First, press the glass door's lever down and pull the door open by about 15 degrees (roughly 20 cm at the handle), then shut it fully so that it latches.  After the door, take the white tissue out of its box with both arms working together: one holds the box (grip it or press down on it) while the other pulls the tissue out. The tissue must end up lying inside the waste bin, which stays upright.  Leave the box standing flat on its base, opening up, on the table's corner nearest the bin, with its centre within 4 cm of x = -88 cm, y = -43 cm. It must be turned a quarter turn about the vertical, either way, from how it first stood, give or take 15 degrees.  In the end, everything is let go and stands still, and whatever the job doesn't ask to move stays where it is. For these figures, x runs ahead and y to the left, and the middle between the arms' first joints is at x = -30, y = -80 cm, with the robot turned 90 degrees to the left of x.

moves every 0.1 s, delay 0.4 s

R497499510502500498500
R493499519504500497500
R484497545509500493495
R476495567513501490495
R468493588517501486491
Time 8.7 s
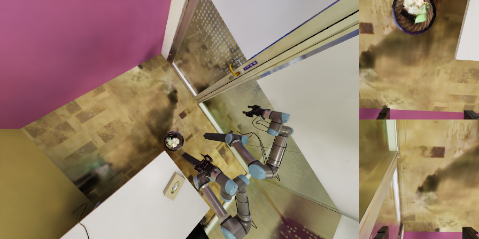C572 R733712298470588536423500436087 L600711191469588537423500436088

R463491601520501484491
R459491609522501483489
R456490613523501483492
R455490615524501482489
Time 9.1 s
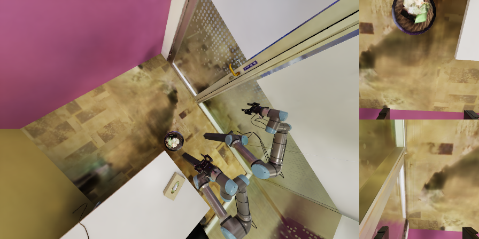C572 R730712310476587543423510437085 L600711191469588537423500436088

R455490615524501482491
R455490616524501482489
R455491615524501482491
R456491613523501482489
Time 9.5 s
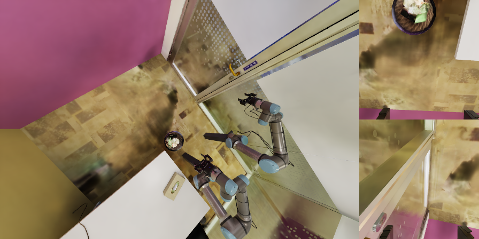C572 R720709336488580559426532441077 L600711191469588537423500436088

R457491611523501482492
R464493592519501485492
R471495575515500488495
R481497549510500492500
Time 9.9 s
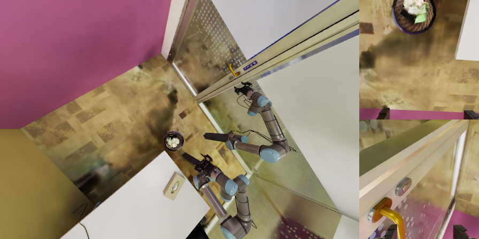C572 R709707364500568574432554450068 L600711191469588537423500436088

R488498530506500495500
R493499516503500498500
R496500508
R498500504
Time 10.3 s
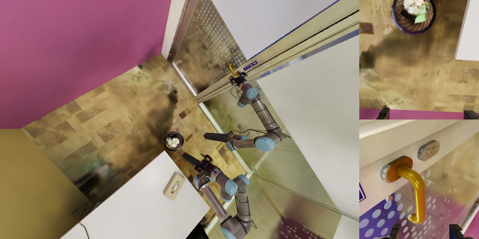C572 R701705385507555583439568460061 L600711191469588537423500436088

R499500502
hold
hold
hold
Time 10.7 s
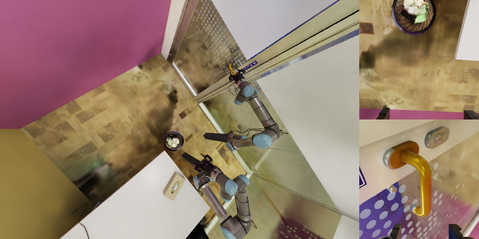C572 R699705389508553584440570462060 L600711191469588537423500436088

hold
R504508503
R509516508
R516528517500500500495
R521538525500500500495
R520539531500500500484
R516537534500500500484
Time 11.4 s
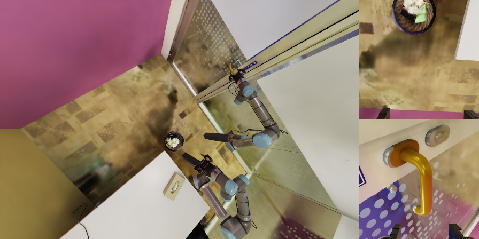C572 R699705389508552585440570462060 L600711191469588537423500436088

R512529530500500500482
R508522526500500500485
R505513518500500499480
R503508512499500499486
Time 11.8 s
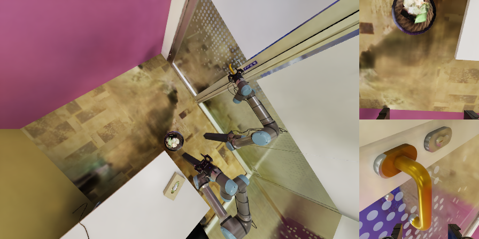C572 R703714395508552585440570462055 L600711191469588537423500436088

R502506507498500499482
R502505504498500498484
R502506502496500497483
R502507501494501496489
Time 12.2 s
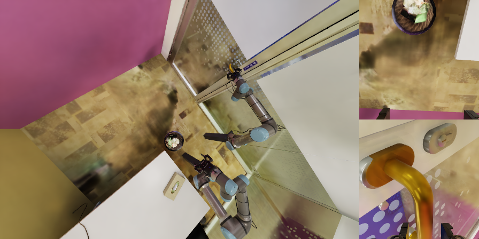C572 R705719401508552585440571462040 L600711191469588537423500436088

R502507500494501495472
R501507500493501495476
R500510499491500493478
R501514498488500491481
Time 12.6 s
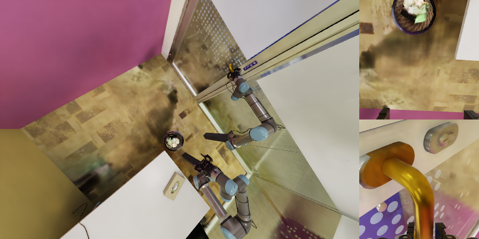C572 R705720402509554584441571460024 L600711191469588537423500436088

R501516498485500489481
R502517497483500488481
R503518496482500487490
R503519495482500487490
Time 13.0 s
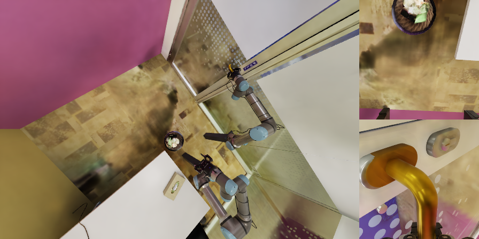C572 R705721402512558580445571457020 L600711191469588537423500436088

R504518494482500487490
R504518494482500487490
R502516493485500489490
R501513493487500491490
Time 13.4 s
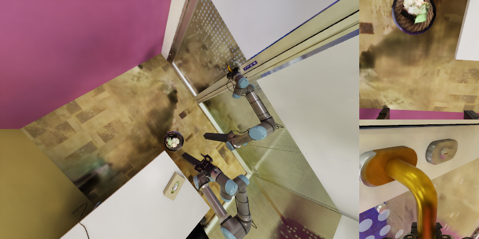C572 R706724402519567572452570447020 L600711191469588537423500436088

R496510491491501494490
R492507490494502496490
R485505487496503497490
R480504485498504498490
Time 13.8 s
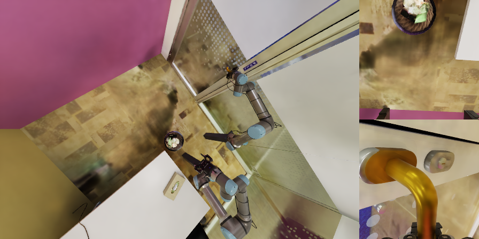C572 R706728400526573563459567439020 L600711191469588537423500436088

R474503482499505499490
R468503479499505499490
R462502476499506500490
R458502474499507500490
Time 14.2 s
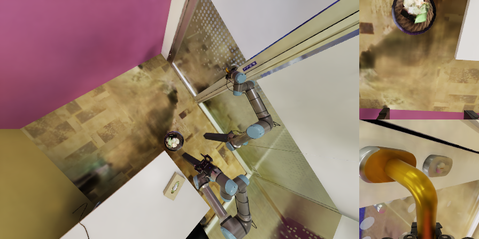C572 R704729398529575559460566436020 L600711191469588537423500436088

R455502474499507500490
R453502473500508500490
R452502474500508500490
R451502475500508500490
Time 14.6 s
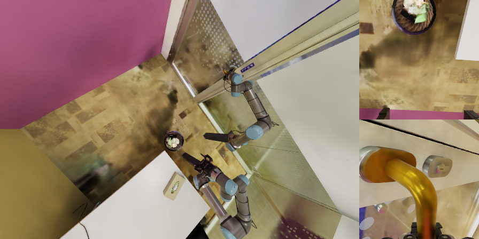C572 R696729393532575558457566438020 L600711191469588537423500436088

R450502475500508500490
R450502476500508500490
R451502478500508500490
R452502479499507500490
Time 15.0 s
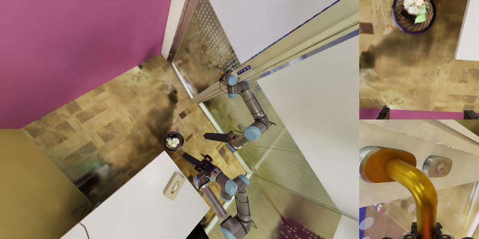C572 R685729387536575555453566441020 L600711191469588537423500436088

R457503482499507500490
R461503484499506500490
R467503487500505500490
R473503489500504500490
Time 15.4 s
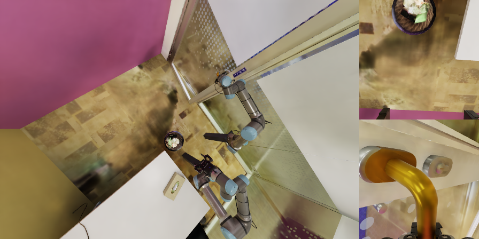C572 R673729381539575553449566444020 L600711191469588537423500436088

R480503492500503499490
R485503494
R491503496
R494503497
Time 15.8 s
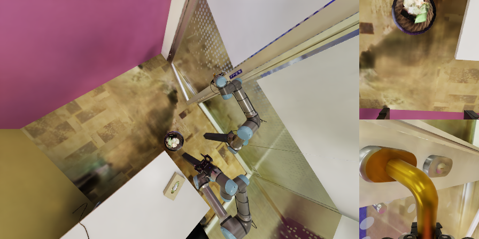C572 R664729377541575551447566447020 L600711191469588537423500436088

R497503498
R499503498
R499503499
R500503499
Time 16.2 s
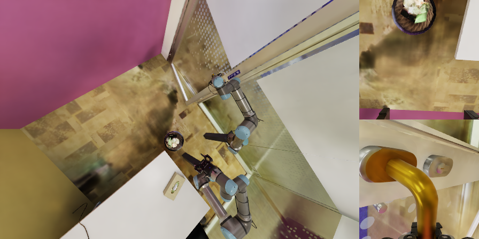C572 R661729376543575551446566448020 L600711191469588537423500436088

R500503499
R500503499
R500503499
R500503499
R500503499
R500503499
R500503499
R501503499
R503503500
R507503501
R512503503499499500490
R519502506499498500490
R525502508499497500490
R532502511499496500490
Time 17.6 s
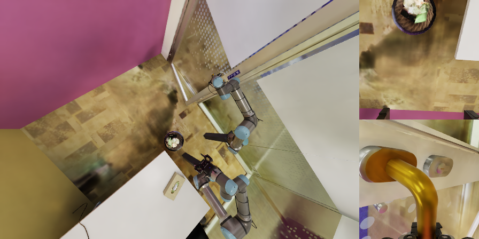C572 R661729376543575551446566448020 L600711191469588537423500436088

R537502514499495500490
R542502517500494500490
R546502519500493500490
R549502521500493500490
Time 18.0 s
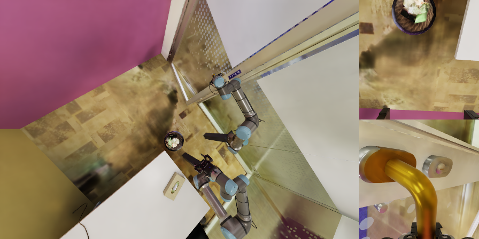C572 R665729377542575551447566446020 L600711191469588537423500436088

R550502522500492500490
R551502523500492500490
R550502524499492500490
R549503524499492500490 L497504493499499499500
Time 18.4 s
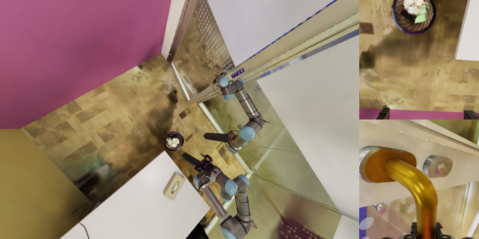C572 R674729381539575553450566444020 L600711191469588537423500436088

R549503524499493500490 L494507486
R546503524500493500490 L487518466496497496500
R543503523500493500490 L480527449495496494500
R539503522500494500490 L473536432493494492500
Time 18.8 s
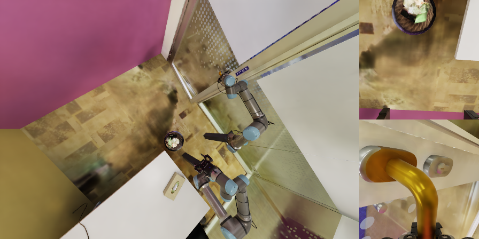C572 R686729387535575556454566440020 L600711191469588537423500436088

R536503520499494500490 L468543420492493491500
R531503517499495500490 L466547413491492490500
R527503515499496500490 L465549408490492489500
R522503513499496500490 L464550406490492489500
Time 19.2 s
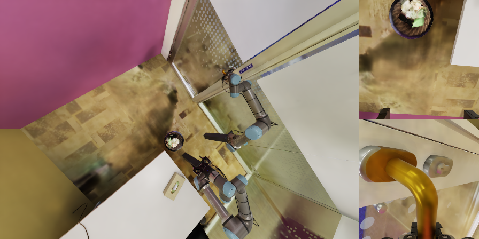C572 R697729393532575558458566438020 L596715182471590534425500434088

R519503511499497500490 L464550406490492489500
R514503508 L464550405491492489500
R511503506 L464550405491491489500
R506502503501499501490 L464550405491491489500
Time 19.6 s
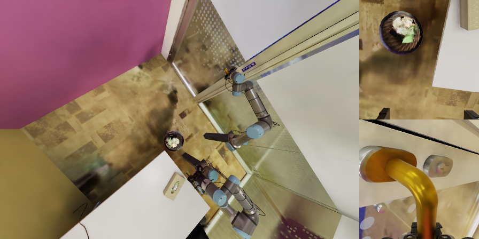C572 R704729398530575559460566436020 L588726161477594525430501429088

R503500502503499502490 L464550405491491489500
R500497502507500506490 L464550405491492489500
R498494503510500508490 L464549405491492489500
R497491504514500511490 L465548407491492490500
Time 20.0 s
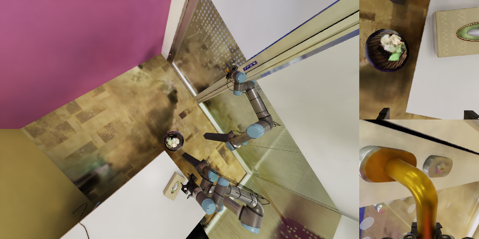C572 R707729400528575560461566435020 L580738139484597516435501424088

R497488504516500513490 L466546409491492490500
R497487504517500514490 L472538425492493492500
R497487503517500514490 L477531440494495493500
R497489503515500512490 L485520460496497496500
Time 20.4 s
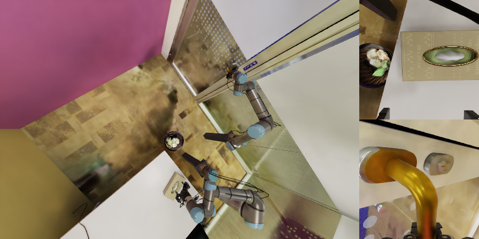C572 R707727401525572565458568440020 L571750116492599507441501420088

R498491502512500510490 L491512476497498497500
R499495501508500507490 L495507487
R499498500505500504490 L497503493
R499500500502500502490 L498501496
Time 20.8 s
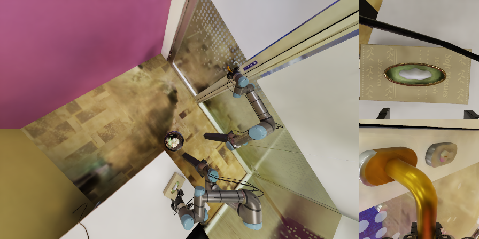C572 R706724402517565574450571450020 L565759099499600501445500416088

L499501498
hold
hold
hold
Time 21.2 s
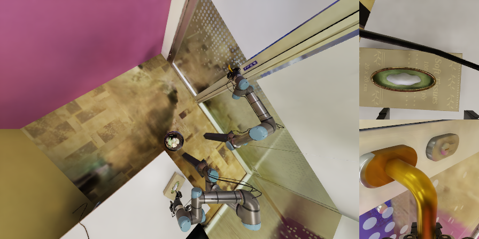C572 R706722402514560579447571455020 L564761096500600500446500416088

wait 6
R500502500500500501540 L500506495
R500502500500500501540 L499513490
R500502500500500501540 L498527479500501500491
R500502500500500500540 L498540469500502500491
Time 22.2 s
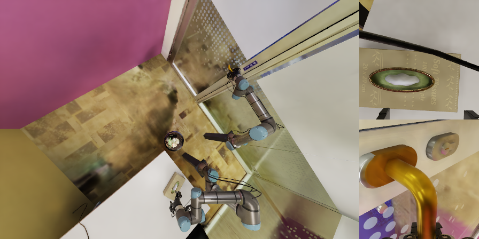C572 R705722402514560579446571455020 L564761095500600500446500416088

R499498495500500500538 L497547465500502500487
R499494490499500500523 L498552464500502500487
R496484476499500500509 L499549472500501500495
R494472463 L500545480500501500495
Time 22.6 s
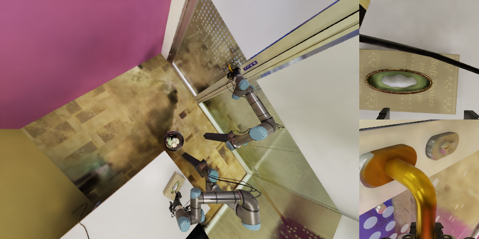C572 R705722402513560579446571455037 L564765092500600500446500416088

R488467449499498500500 L500540488
R483466439498496501500 L500536493
R470476425495490502500 L500529497
R459488414493485503500 L501523498
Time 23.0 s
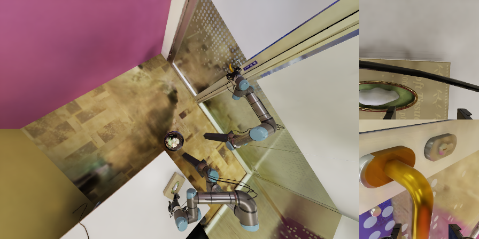C572 R705720399513561578446571454060 L563776085500600500444500417074

R448500405490479504500 L501516499
R441508399488476504500 L501510499
R436513395487473505500 L501506499500500500460
R434515393486472505500 L501504499500500500460
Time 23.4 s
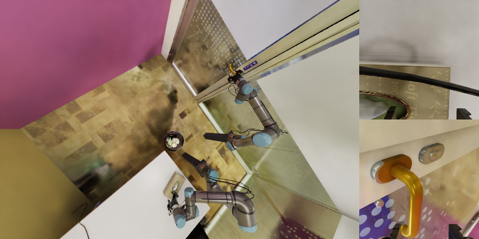C572 R700713384509563577448569450060 L563784083500600500444499417074

R434517392486472505500 L501502499500500500460
R433517391486472505500 L500502500
R434517391486472505500 L500501500500500499460
R434517391486471505500 L501501500500500499460
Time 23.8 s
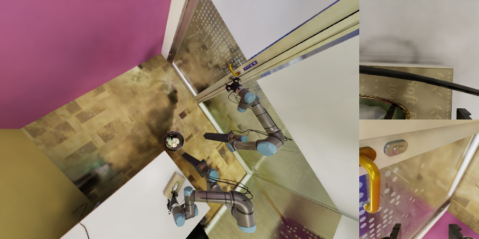C572 R686715360491570571457562434060 L563786083500600500444499417074

R434517391486471505500 L501497500500500499460
R434517391486471505500 L501493500500500499460
R434517390486471505500 L499488504
R434517390485472505500 L496482507
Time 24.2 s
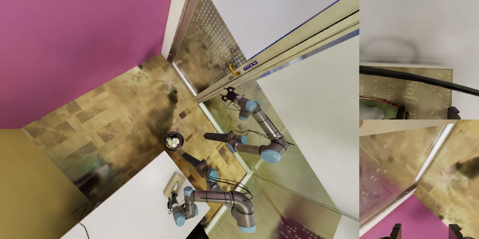C572 R670719334473577558473551419060 L563787083500600500444499417053

R434517390485472505495 L486483527
R434517390485472505495 L477486545
R435516390486471505494 L470490561
R435517390486471505490 L465494572
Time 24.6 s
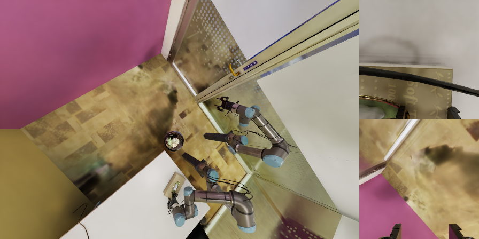C572 R654723308458581540492540409060 L564786083501600500444500417053

R435517390486471505500 L463496578
R435517391486471505500 L462497581
R435516391486471505500 L463497578
R435516391485472505500 L464498575
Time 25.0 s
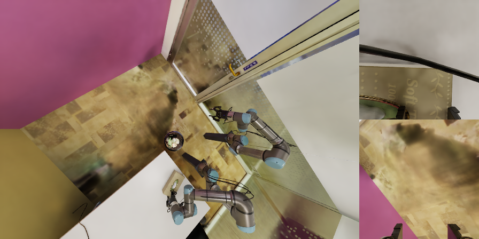C572 R639727281448583519513529405055 L558783094501600500444500417053

R435516391485472505500 L469498566
R435516391485472505500 L473498558
R435516391486471505500 L479498544
R435516391486471505500 L484498534
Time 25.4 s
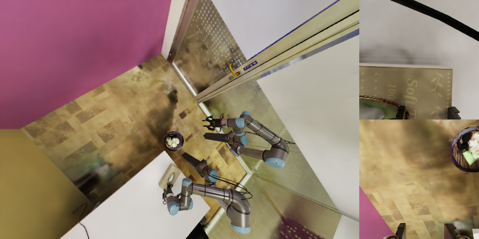C572 R624732255443582495534519408050 L549783112501600499444500417053

R435516391486471505500 L490498522
R436516391486472505500 L494498514
R437517394487474505500 L496498508
R438518397488476504500 L498497505
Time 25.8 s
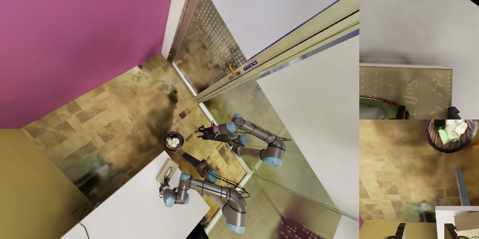C572 R608736229443578472555510417050 L543783124501600499444500417053

R439521403489479504500 L498497503
R440523407491482503500 L499497502
R442526414493486502500 L499498501
R443528419495489502500
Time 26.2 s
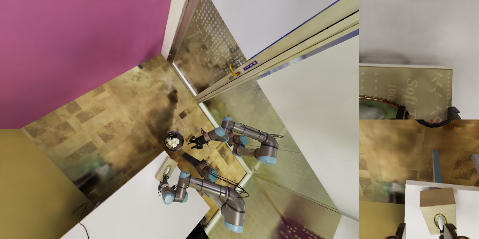C572 R593740203449571451572503431050 L541783127501600499444500417053

R445530425496493501500
R446532430498496501500
R450531437
R453529443
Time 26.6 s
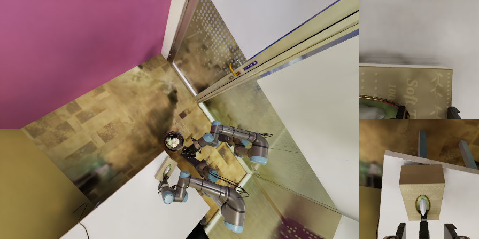C572 R579745181456566439581501442050 L541782128501600499444500417053

R463524455
R471518465
R481512478
R489507487
